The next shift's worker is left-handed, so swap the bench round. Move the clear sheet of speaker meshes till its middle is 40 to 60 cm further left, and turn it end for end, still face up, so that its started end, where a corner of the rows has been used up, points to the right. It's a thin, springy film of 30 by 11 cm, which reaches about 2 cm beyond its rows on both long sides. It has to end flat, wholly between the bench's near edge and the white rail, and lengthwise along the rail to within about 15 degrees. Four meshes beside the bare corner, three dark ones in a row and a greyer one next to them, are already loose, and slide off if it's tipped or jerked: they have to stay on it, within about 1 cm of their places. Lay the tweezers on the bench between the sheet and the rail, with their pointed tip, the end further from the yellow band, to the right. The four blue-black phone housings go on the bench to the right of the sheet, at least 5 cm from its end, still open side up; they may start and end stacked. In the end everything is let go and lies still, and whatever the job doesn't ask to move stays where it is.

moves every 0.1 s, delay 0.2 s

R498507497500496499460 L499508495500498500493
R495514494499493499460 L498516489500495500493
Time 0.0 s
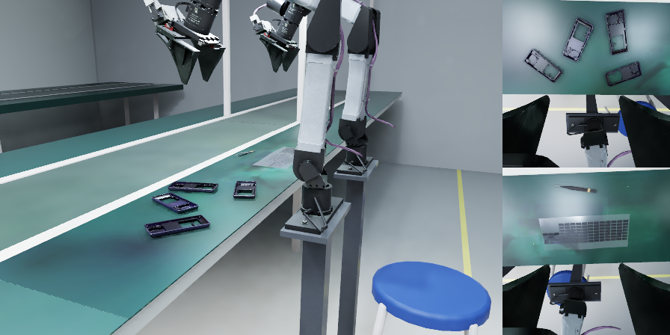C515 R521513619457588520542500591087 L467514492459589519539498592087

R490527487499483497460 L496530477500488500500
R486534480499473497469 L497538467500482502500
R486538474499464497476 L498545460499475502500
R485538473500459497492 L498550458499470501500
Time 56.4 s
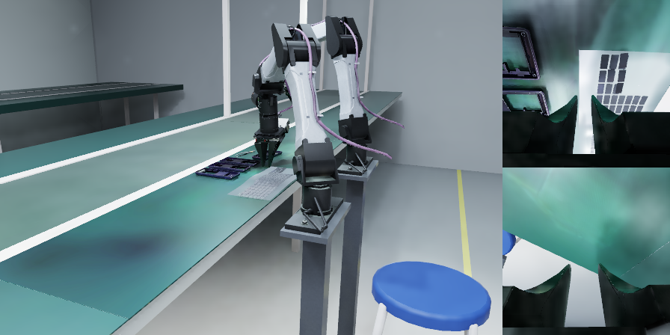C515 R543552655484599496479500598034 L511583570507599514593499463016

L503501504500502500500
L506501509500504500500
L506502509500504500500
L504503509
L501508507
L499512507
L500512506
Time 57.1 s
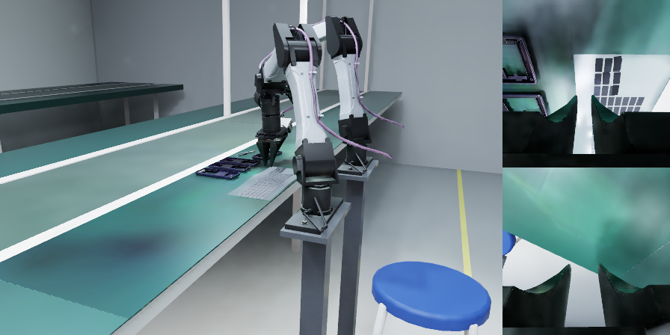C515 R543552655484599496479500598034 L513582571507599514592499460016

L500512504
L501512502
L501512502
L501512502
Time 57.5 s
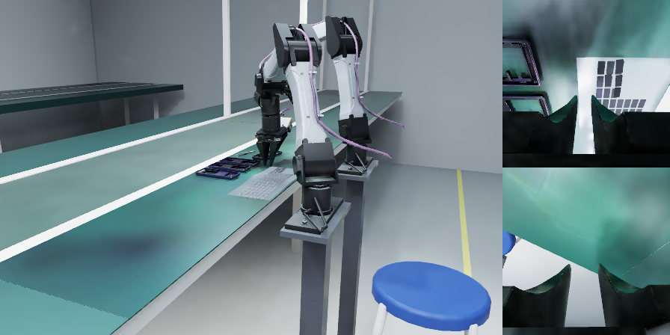C515 R543552655484599496479500598034 L512582572507598516592500460016

L501512502
L500510502
L500505503
L500500504
L500499504
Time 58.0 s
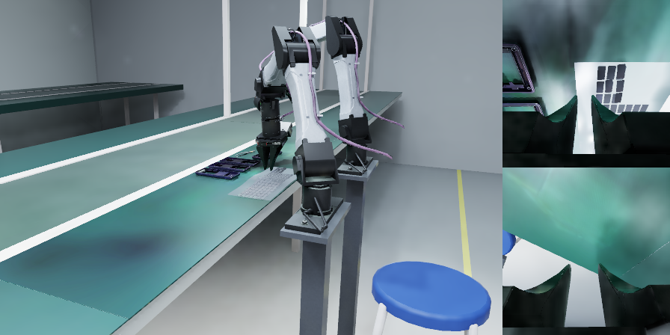C515 R543552655484599496479500598034 L513586571507599513592498460016

L500499502
hold
hold
hold
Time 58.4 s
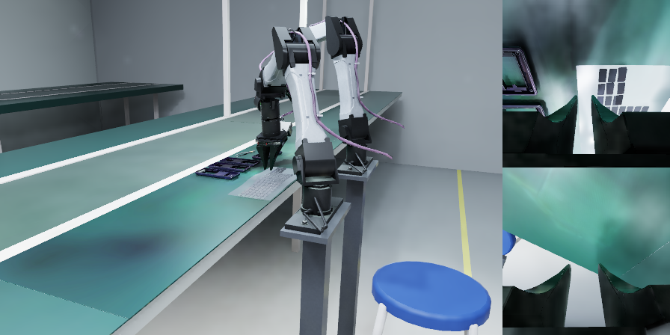C515 R543552655484599496479500598034 L513586572507599514592499460016

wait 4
R492502495500498499500 L500500500500500500493
R485505491500496498500 L500500500500500500493
R469510480501489495500 L500500500500500500486
R454514472502483492500 L500500500500500500490
R445518466504477489500 L500495500500500500492
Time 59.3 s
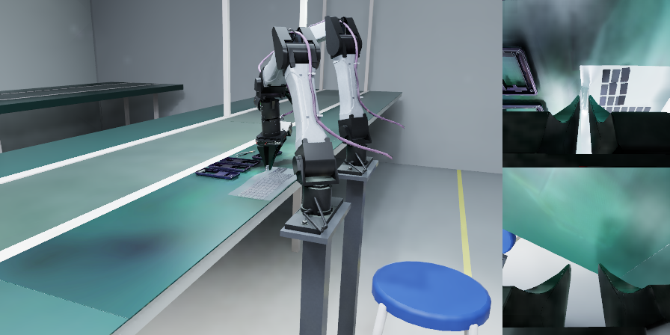C515 R541553653486599496476501597034 L513586572507599514592499460009

R444520466506475487500 L500490500500500500492
R445522467508474486500 L497491495500500500492
R446522468510473486500 L495494489
R445520470512473488500 L491495479
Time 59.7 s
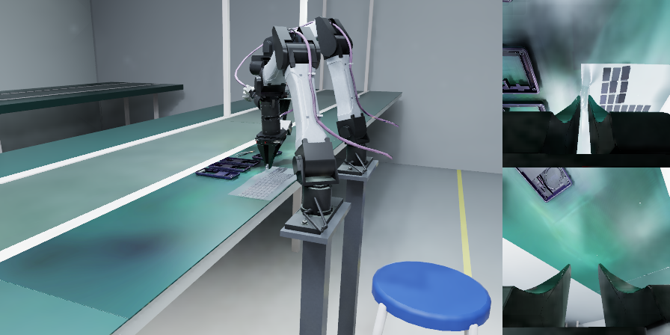C515 R522558641498600497450501586034 L513585573507599514592499460008

R442518472513472489500 L487496469499499500492
R442519477514475493500 L479493459
R443523480513477496500 L474491455
R459527488510485498500 L473491449
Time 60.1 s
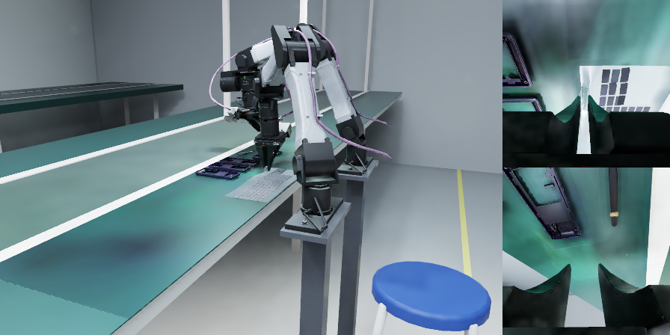C515 R506568627513599506425505566034 L511586567508599512591498459008

R472529495507492500500 L474493447
R483522500505497501500 L476495445
R492518501503498500500 L478496445
R498512500 L479496445
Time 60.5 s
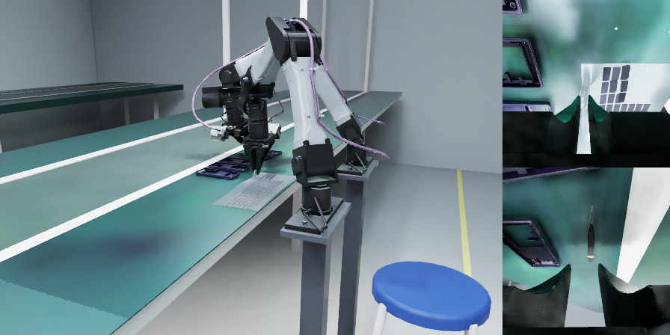C515 R493578622513598517416502554034 L502584553508599513592498462008

R499508498 L478497446
R499505498 L476497450
R498505498 L474498452501503501492
R498504498 L477499457501503501492
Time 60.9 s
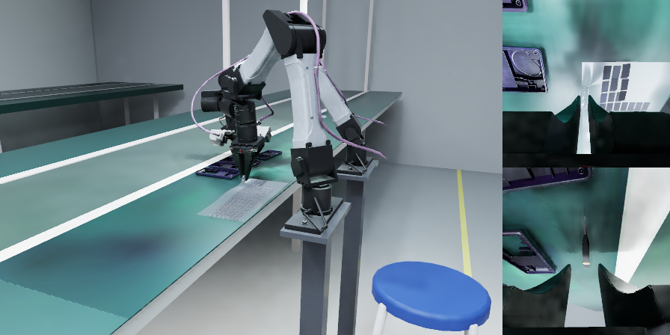C515 R493581623513598518416501554034 L494584536508599513593498463008

R498504498 L480499459501504500492
R498504498 L486499465500504500492
R499503498 L491499468500504499492
R499502498 L497499474500503499492
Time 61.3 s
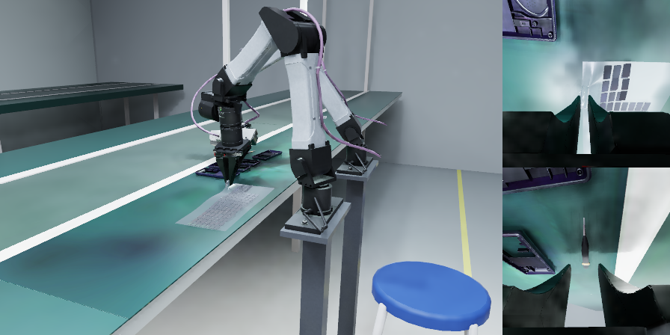C515 R493581623513597518416501554034 L485583526506599515593499463008

L501500476
L504500483
L507500487
L509499489
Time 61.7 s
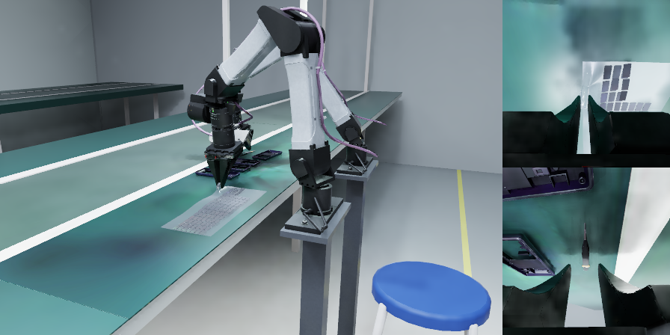C515 R492582623513597519415501553034 L480583519506599516592501461008

L509499489
L509499489
L509500489
L506499493
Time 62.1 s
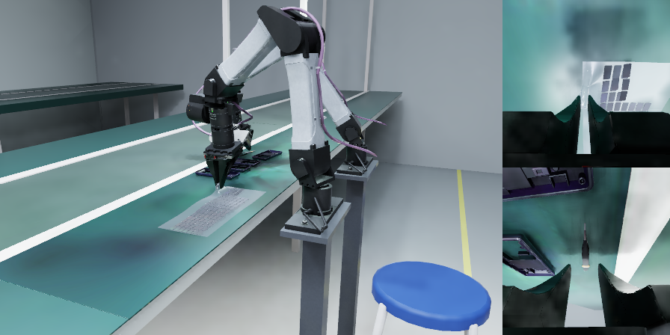C515 R492582623513597519415501553034 L479583519506599516592501460008

L504500496
L502500498
L501501498
hold
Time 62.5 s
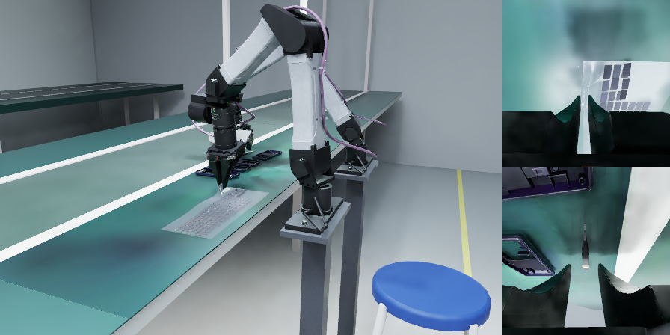C515 R492582623513597519415501553034 L481583516507599515592500460008

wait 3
L500498500
L500497500
L500495501
L499493501
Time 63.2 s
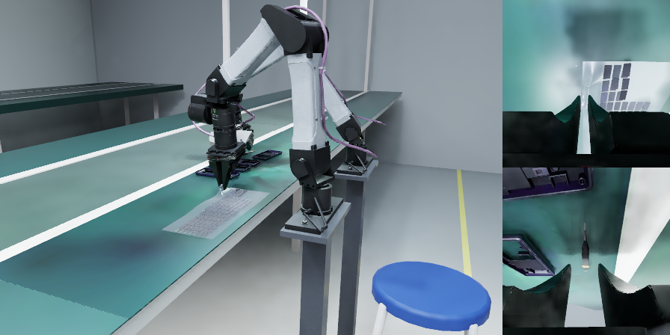C515 R492582623513597519415501553034 L482583516507599515592499460008

L498491502
L496489504
L494489505
L492489507502500503492
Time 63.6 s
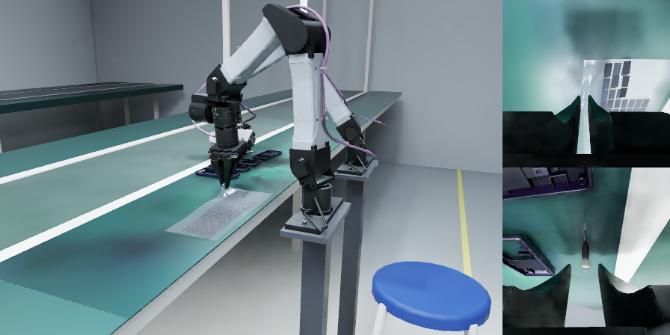C515 R492582623513597519415501553034 L483582514509599514592497461008

L491490508502500503492
L490490509503500503492
L490491509503500503492
L490492508502500503492
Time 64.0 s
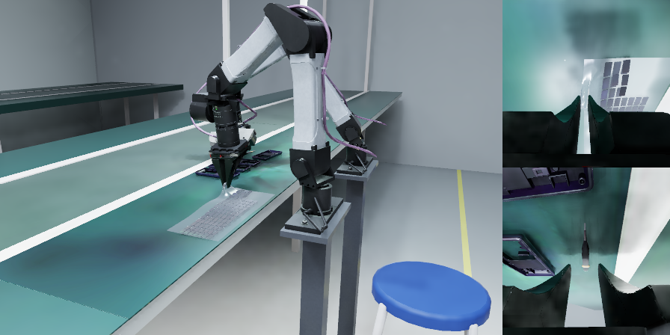C515 R492582623513597519415501553034 L484581514510599513592496461008

L490492508502500503492
L490492508502500503492
L492494506502500503492
L496497503
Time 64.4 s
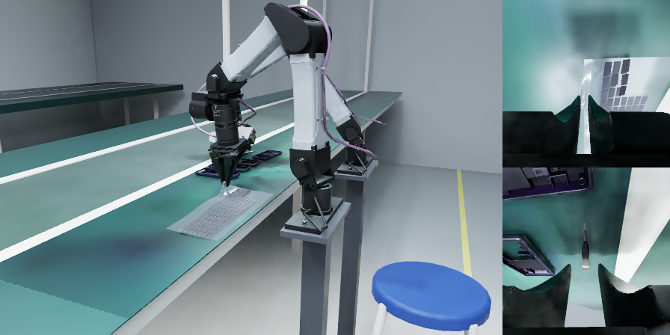C515 R492582623513597519415501553034 L484581514510599514592497461008

L498499502
L499499501
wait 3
L500493500
L500488500
L499495501
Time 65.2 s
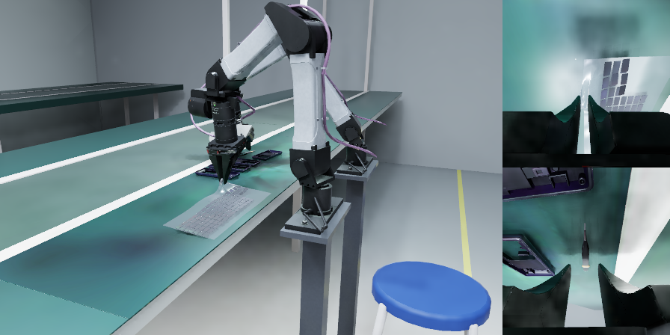C515 R492582623513597519415501553034 L482579516508599515592499460008

L498506501
L501510499
L503510498
L505510496498500498492
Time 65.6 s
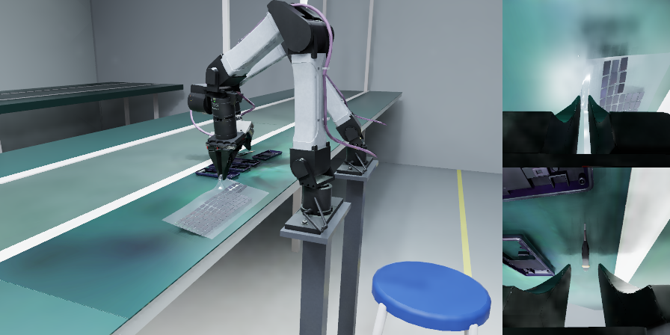C515 R492582623513597519415501553034 L481577516506598516592501460008

L505510496498500498492
L505510495497500497492
L506510495497500497492
L506509495497500497492
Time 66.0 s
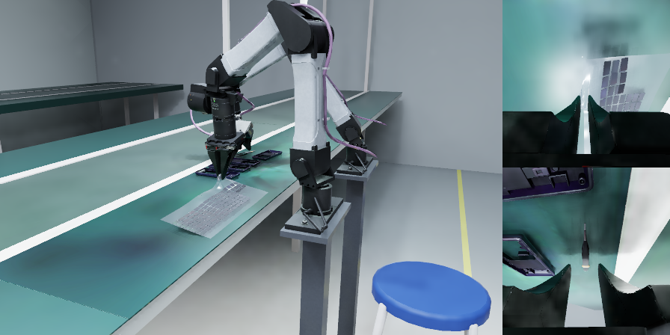C515 R492582623513597519415501553034 L481577517505598517592502460008

L505509495497500497492
L503507497
L502504498
L501501499
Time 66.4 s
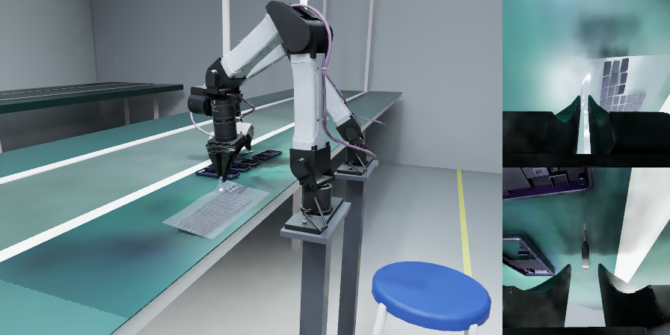C515 R492582623513597519415501553034 L482578516507599515592499460008

hold
hold
L500491499
L500482499
L498491501
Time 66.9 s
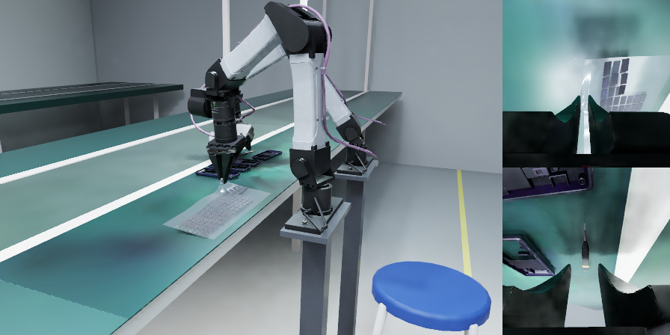C515 R492582623513597519415501553034 L482579516508599515592498460008

L492501506503500504492
L492501506503500504492
L496501503
hold
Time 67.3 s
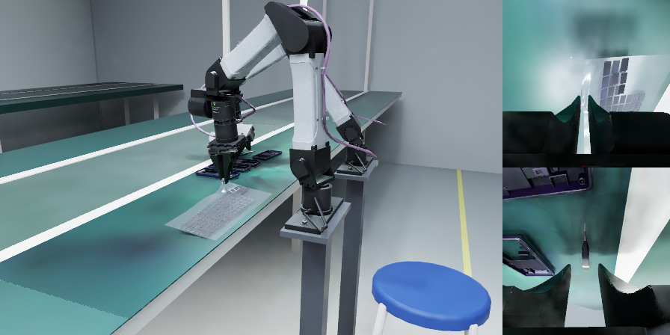C515 R492582623513597519415501553034 L483579515509599514592497461008

hold
hold
L499488500
L500476500
L497486502
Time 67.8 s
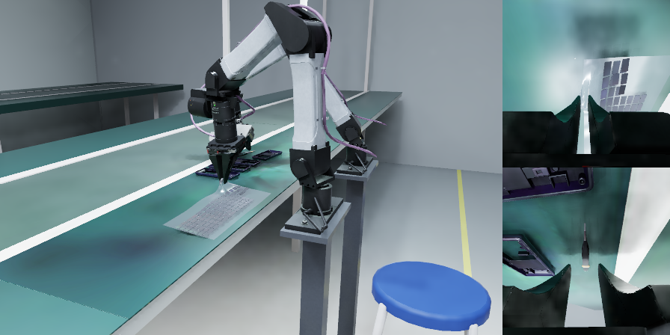C515 R492582623513597519415501553034 L482579515508599514592498460008

L490498508504500505492
L491500507504500504492
L497499503
hold
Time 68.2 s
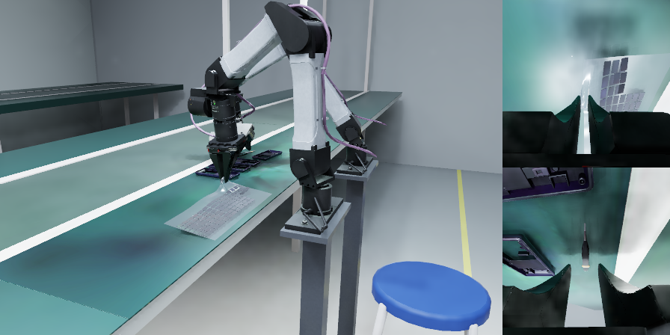C515 R492582623513597519415501553034 L482578515509599514592497461008

hold
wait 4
L500487500
L500475500
L497485503
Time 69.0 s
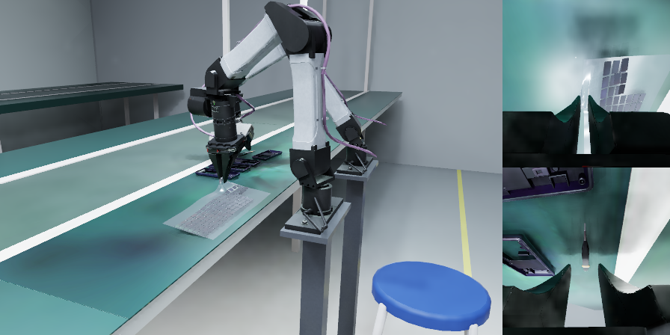C515 R492582623513597519415501553034 L482578516508599514592498461008

L489497509505500505492
L492502508504500504492
L497501504
hold
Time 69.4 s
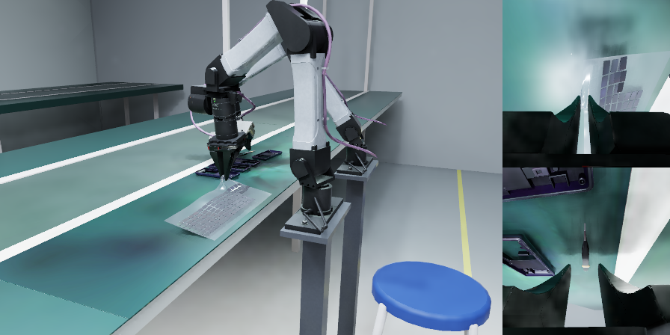C515 R492582623513597519415501553034 L482577515509599514592497461008

hold
hold
L499489501
L499478501
L497491503
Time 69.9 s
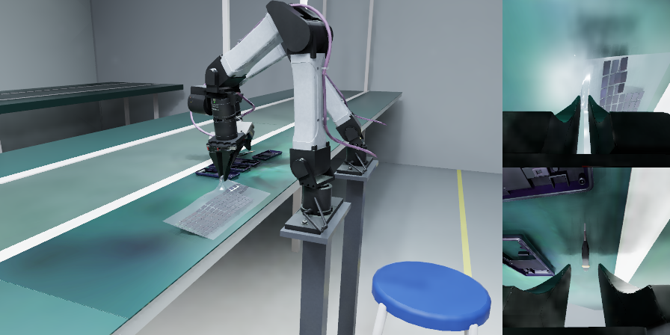C515 R492582623513597519415501553034 L482577515508599514592498461008

L491505508503500504492
L493508507503500503492
L500507500
L502504498
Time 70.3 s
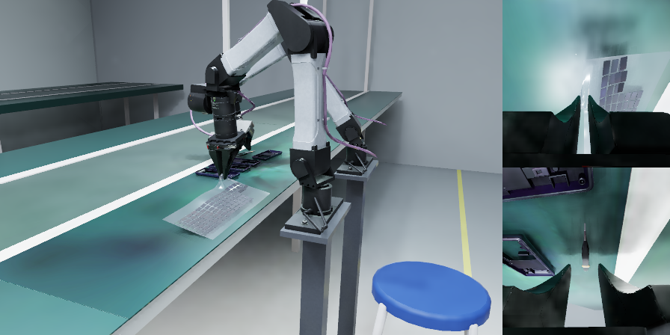C515 R492582623513597519415501553034 L482577516507599515592499460008

L501503500
L500503500
L500503500
L500502500
L500502500
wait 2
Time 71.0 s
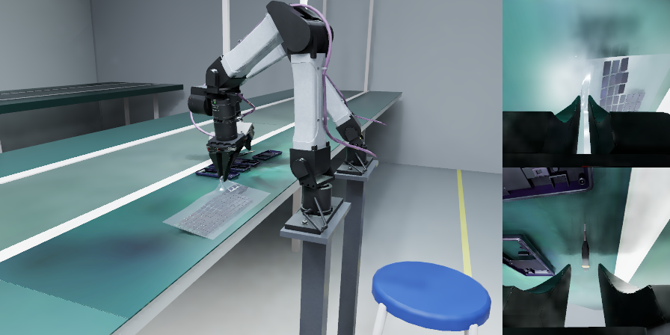C515 R492582623513597519415501553034 L482578515508599515592499460008

hold
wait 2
L500485501
L500470501
L496485503
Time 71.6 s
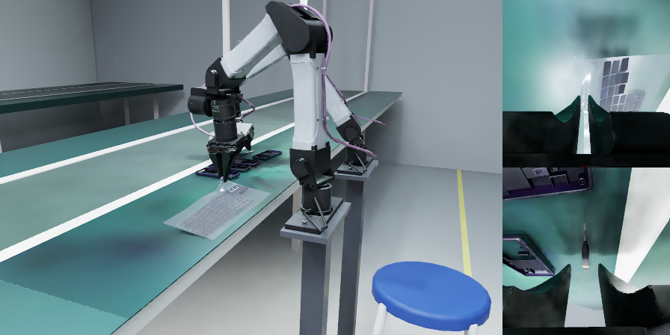C515 R492582623513597519415501553034 L482578515508599514592498460008

L490506508504500505492
L494510505503500504492
L503508498
L503503497
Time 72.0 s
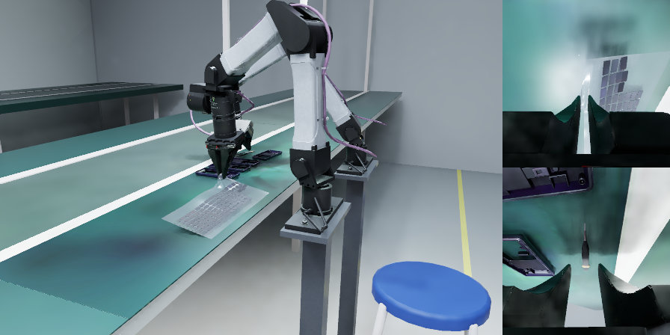C515 R492582623513597519415501553034 L481577516507599515592499460008

hold
hold
L501484499
L501467499
L497484502
